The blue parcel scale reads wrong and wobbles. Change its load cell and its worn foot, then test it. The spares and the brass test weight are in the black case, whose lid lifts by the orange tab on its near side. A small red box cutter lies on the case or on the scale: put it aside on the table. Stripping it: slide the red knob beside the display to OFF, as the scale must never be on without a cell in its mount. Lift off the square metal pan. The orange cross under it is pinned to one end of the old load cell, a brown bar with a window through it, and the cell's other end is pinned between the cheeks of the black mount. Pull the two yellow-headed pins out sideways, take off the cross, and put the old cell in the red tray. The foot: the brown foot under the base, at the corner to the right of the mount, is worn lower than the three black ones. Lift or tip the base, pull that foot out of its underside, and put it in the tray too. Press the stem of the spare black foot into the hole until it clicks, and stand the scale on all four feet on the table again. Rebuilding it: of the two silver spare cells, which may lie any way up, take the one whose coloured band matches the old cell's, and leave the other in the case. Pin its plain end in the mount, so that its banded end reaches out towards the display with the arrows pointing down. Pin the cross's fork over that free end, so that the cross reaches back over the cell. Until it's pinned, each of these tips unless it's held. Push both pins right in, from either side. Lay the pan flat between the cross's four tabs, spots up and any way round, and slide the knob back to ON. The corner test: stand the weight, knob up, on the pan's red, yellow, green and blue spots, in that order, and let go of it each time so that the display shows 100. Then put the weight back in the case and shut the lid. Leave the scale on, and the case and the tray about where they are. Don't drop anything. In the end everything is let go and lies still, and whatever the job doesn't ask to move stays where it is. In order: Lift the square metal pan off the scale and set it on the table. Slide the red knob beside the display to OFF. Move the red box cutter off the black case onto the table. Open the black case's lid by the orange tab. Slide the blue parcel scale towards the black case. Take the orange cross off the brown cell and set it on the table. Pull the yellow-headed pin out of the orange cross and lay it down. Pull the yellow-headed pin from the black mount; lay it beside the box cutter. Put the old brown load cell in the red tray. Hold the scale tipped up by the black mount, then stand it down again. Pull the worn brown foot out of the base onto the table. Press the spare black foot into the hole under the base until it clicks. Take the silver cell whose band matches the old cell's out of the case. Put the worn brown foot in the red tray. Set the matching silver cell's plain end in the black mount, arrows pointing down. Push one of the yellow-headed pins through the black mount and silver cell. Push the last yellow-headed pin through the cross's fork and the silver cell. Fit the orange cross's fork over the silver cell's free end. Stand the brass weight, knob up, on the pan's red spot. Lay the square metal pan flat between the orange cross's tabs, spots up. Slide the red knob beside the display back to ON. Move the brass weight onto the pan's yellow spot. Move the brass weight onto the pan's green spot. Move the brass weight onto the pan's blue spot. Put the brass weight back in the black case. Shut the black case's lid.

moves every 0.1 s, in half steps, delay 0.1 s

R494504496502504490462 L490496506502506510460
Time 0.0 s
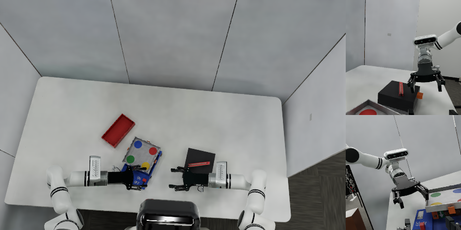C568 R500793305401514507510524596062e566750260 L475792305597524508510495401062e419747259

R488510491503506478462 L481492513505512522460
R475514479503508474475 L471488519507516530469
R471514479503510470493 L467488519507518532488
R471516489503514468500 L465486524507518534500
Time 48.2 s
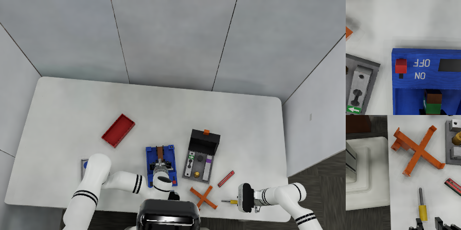C568 R571812285472596502506500600025e611722235 L488814325494588547401499489024e443725294

L502502498500500500490
L502502498498500500489
L502502498498500500489
L502488494
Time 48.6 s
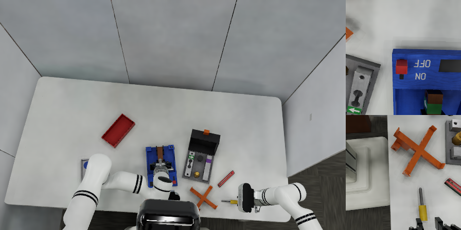C568 R571812285472596502506500600025e611722235 L488814325494588547401499489022e444725294

L502476492
L500458496
L498448500
L498452504
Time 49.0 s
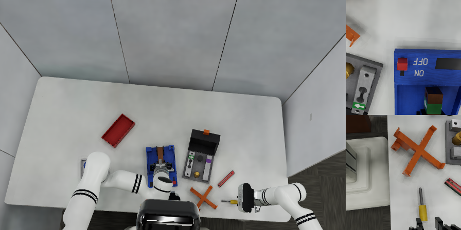C568 R571812285472596502506500600025e611722235 L489808323495589546401499490022e443723295

L498460504e501470518
L498476504e501478512
L498490506
L498496502
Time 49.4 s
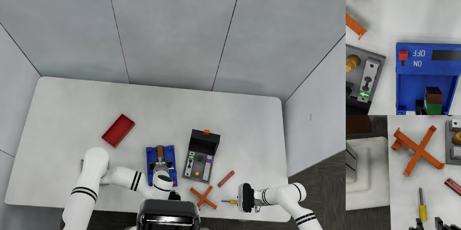C568 R571812285472596502506500600025e611722235 L489802324495589546401499490022e443719298

hold
hold
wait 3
R485482513500500508515 L475500519498506500490
R469462523501500514515 L452502536494510500490
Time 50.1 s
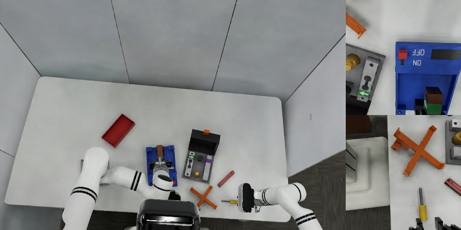C568 R570812285470596502506500600028e611722235 L489802324496589546400499491022e442718298

R473466523503500512509 L448502538494504500490
R473466521501498512500 L452500536494506500490
R465458524501498516500 L450502538492510498490
R461452532503500518500 L436500547492506500490
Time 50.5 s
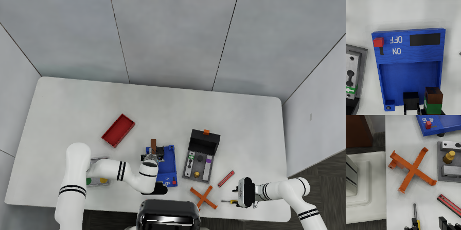C568 R563804290461592502506500600039e611721238 L479802331499591542400499500022e430714300

R475470519501500512500 L453500534496502500490
R473468519501498512500 L457500534496504498490
R465458524501498514500 L452502536492510498490
R459452532503498516500 L434500549492506500490
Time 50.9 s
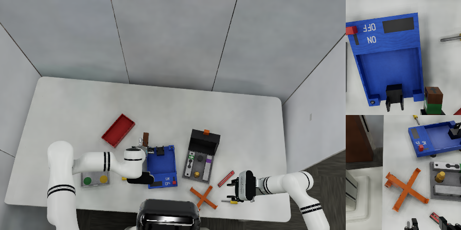C568 R557796294451587503506500600039e611721241 L470802338501593537400499506022e420709300

R475470521501500512500 L455500532494504500490e470492491
R473468519501500512500 L459502530494504500490e473498489
R463458524501500516500 L451506532492508500490
R457452530503498518500 L436504545492506500490
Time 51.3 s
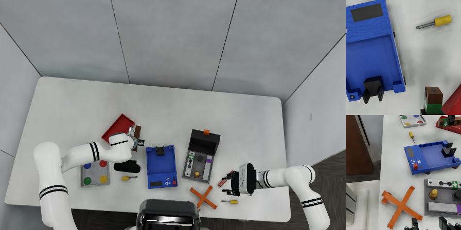C568 R551788299443582503506500600039e611720245 L460802346502595532401498513022e413706298

R471468519503498512500 L459502532494502498490
R469466521501500514500 L463510530496502498490
R461458526501500518500 L457518534492510498490
R455450530503498518500 L444522541492506498490
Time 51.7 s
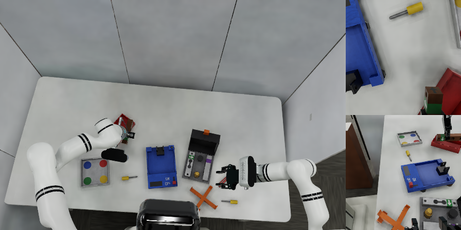C568 R544780304434575504506500600039e610721249 L449804354504596528402498520022e411705297

R471468517501498512500 L471516523494502496490
R469466521501500512500e487512521 L485518513496502498490
R461456526501500516500e483514527 L483520515496504498490
R453448530503498520500 L477522521496504498490
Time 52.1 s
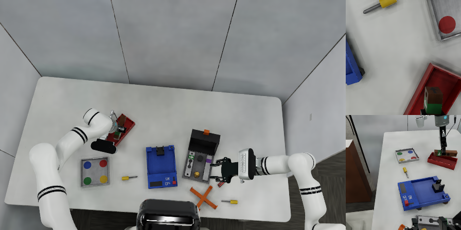C568 R537771309427568505506500600039e608722254 L441807359505597524403499524022e412707297

R455452528501498520500 L492514510
R461456524501498518500 L508506500
R467464519503498514500 L510502500
R473472517502500510500 L504500500
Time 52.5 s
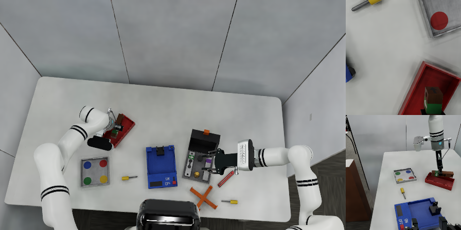C568 R529762314419558504506500600039e606723259 L439809361505597522403500525022e414708298

R481480513500500508500
R484482511500500506500
R484484509500498506500
R486486509
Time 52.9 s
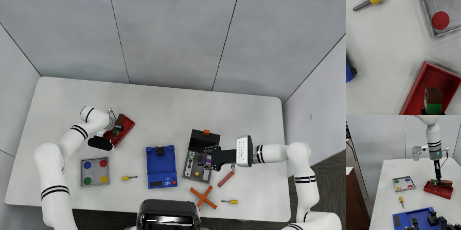C568 R526758316416554505506500600039e604724262 L439809361506597522403500525022e415708298

R488490507500500504500
R490490506
R490490506500500504500
R490490506502500506500
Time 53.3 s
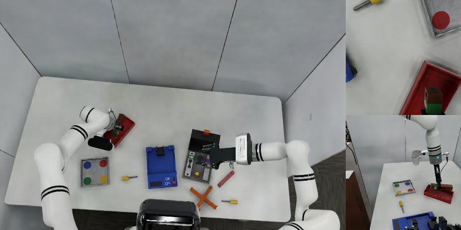C568 R524756317415552504505500600039e604724263 L439809361506597522403500525022e415708298

R490490506
R494494504
R496498504
R498500504
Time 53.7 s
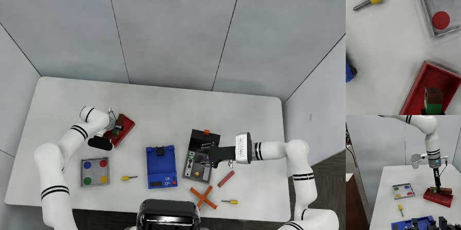C568 R523755318414550505505500600039e603724263 L439809361506597522403500525022e415708298

R498498502
hold
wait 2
L500520500
L500540500502500500490
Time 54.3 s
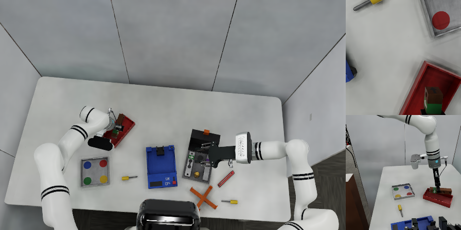C568 R523754318414550505506500600039e603724264 L439810362506597522403500525022e415709298

L504550496
L506548496
L506536496
L510524496
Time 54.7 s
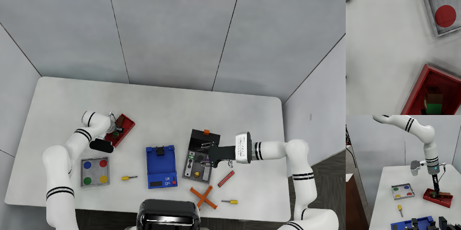C568 R523754318414550505505500600039e603724264 L438818362505597523403499525022e419714297

L506512498500500500514
L504504500500500500509
L502500500500502500506
hold
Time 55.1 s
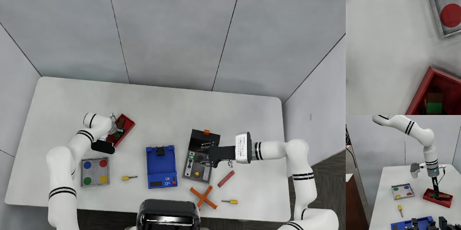C568 R523754318414550505505500600039e603724264 L439820362506597523403500524030e420716297

hold
hold
L502472492
L503444484
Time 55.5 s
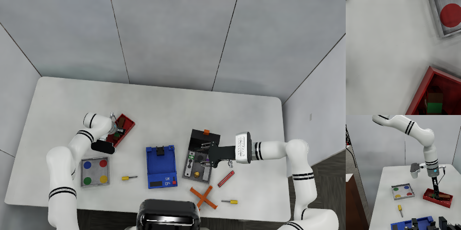C568 R523754318414550505505500600039e603724264 L440819361506597523403500525030e419714297

L511430475504494502500
L522428465506488504500
L543452466508492502516
L545478476508490504516
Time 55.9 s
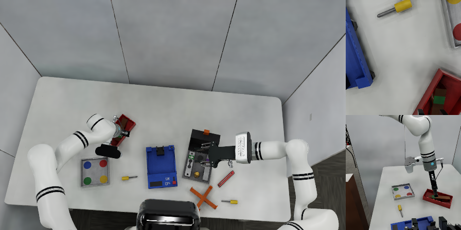C568 R523754318414550505505500600039e603724264 L447807354506596526402501518033e410707297

L551492476506492502510e514514503
L561494475508492500500e522522503
L561502469506488500500
L561504469506492502500
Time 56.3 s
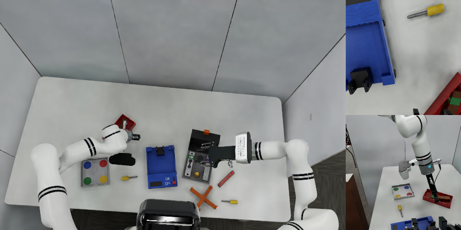C568 R523754318414550505505500600039e603724264 L458804349503595532400500509045e413708297

L565500471506492502500
L567500469506492502500
L567500471506492500500
L561502471506492500500
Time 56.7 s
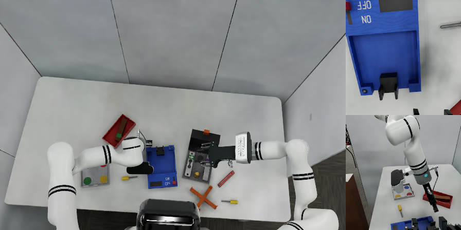C568 R523754318414550505505500600039e603724264 L471804344500593536400500500046e422711299

L553502476506494500500
L545502478504496500500e544524496
L535500482504496502500e536522494
L525502487
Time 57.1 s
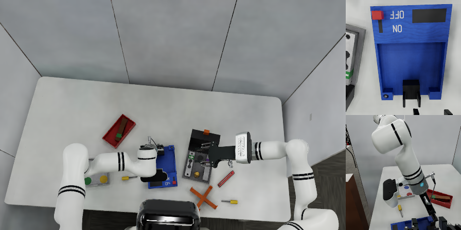C568 R523754318414550505505500600039e603724264 L480804340498592540400500494046e431715299

L522502489502498500500
L516500493502496500500
L516500493
L514500495502496500500
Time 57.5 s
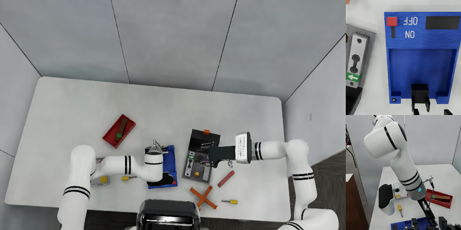C568 R523754318414550505505500600039e603724264 L484804337497591541400500492046e436717299

L512500495
L512500493
L510500496
L508500496502498500500
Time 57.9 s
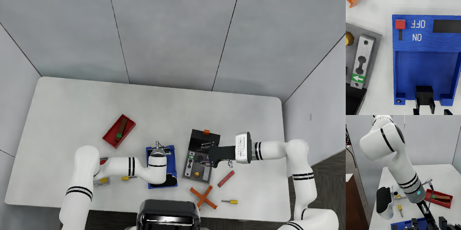C568 R523754318414550505505500600039e603724264 L487804336496591541400500491046e438718299

L504498498
hold
hold
hold
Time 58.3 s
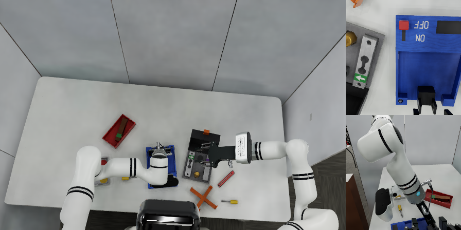C568 R523754318414550505505500600039e603724264 L488804336496591542401501490046e439718298

L500526502
L500550506
L500554506
L502548506
L500540506
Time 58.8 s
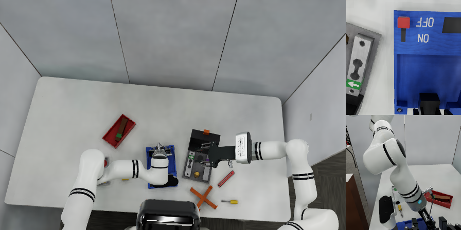C568 R523754318414550505505500600039e603724264 L487813338496590542401500490046e441721296

L500534508
L500518504500500500474
L500506500500500502474
L502502498498500500485
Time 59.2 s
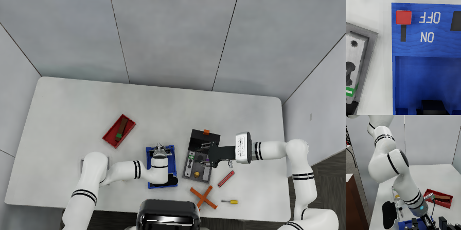C568 R523754318414550505505500600039e603724264 L487818340496590542401500490035e442724295

L500502498498500500488
L500502498500500500488
L500502498500500500488
L500472498500500498490
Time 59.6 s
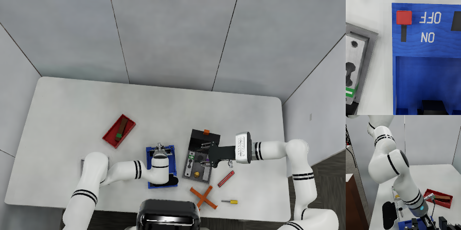C568 R523754318414550505505500600039e603724264 L487818340495590542401500490033e442723295

L500442498
L496450508
L492454506503500486490
L496446494501502470490
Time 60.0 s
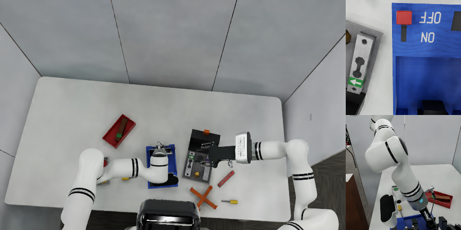C568 R523754318414550505505500600039e603724264 L489810338499591542400503491033e438720297

L486452499502500464490
L480466503502498464490
L486472495502498464490
L488470497502498464490
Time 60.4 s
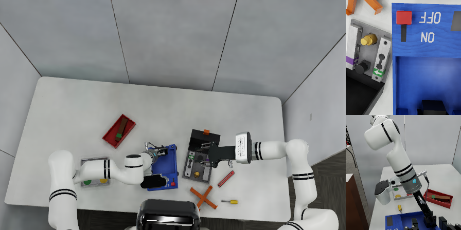C568 R523754318414550505505500600039e603724264 L489801335524588541405529493033e418719293

L488472493502500464490
L488472495502500464490
L490472492502500464490
L492470492502500464490
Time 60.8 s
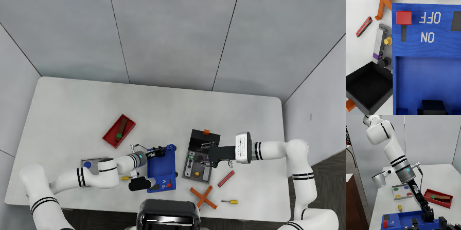C568 R523754318414550505505500600039e603724264 L488795333547578542416554494033e400720283

L491472488500502462490
L491472488500502462490
L488470493500500464490
L494466492502500462490
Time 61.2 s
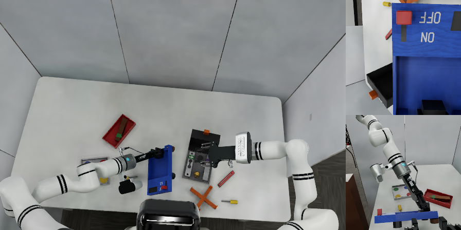C568 R523754318414550505505500600039e603724264 L488790329567562541434575495033e390716274

L496464496504500462490
L498462494502502464490
L500460492502502462490
L502458492504504462490
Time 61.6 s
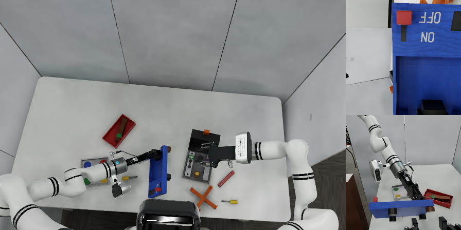C568 R523754318414550505505500600039e603724264 L486784327581541541457590495033e388712274

L505464486504504462490
L507462484504504460490e515554475
L507464480500504460490e521564469
L505468478500504460490
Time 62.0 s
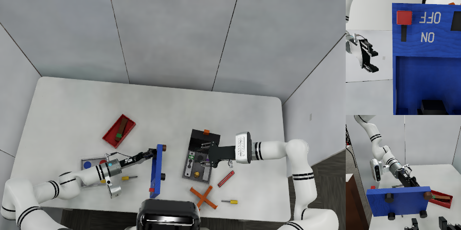C568 R523754318414550505505500600039e603724264 L486777326590517540482598498033e391719272

L507466478502504460490
L507466480502504460490
L509470480501504468490
L509476484501504476490e539544480
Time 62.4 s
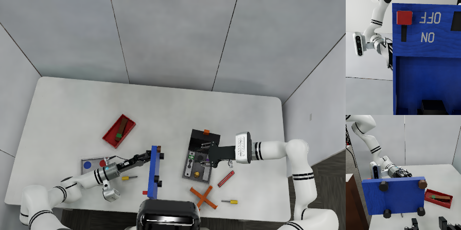C568 R523754318414550505505500600039e603724264 L485772323592493539508600499033e398730268

R472498505 L508484490499502486490e521528481
R444494510 L506496492
R436492511 L504498496
R448494510
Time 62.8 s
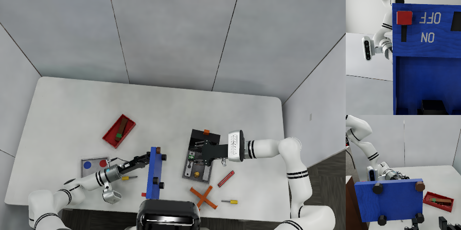C568 R516753320414550505506500600039e601725266 L486769321591485538516599499033e402735266

R458496508 L502496498
R466496505 L502496498
R474498503
R478500503
